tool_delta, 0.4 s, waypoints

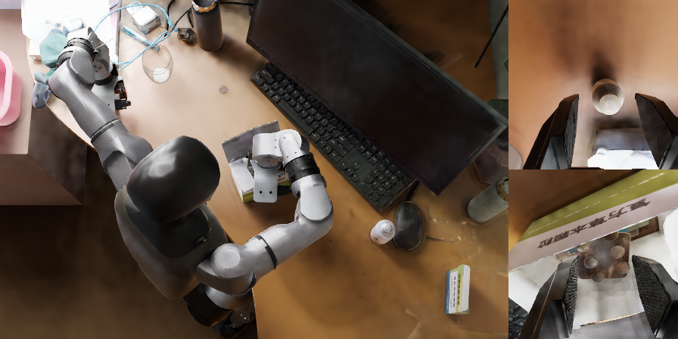R 23 1459 401, -3 100 3, -100 -3 2, 40. L -327 1500 562, 2 97 -25, -99 -1 -12, 45. Camera 1528, 0 96 27, 100 0 0

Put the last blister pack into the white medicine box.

R505498526502502501515 L499500505499500500492
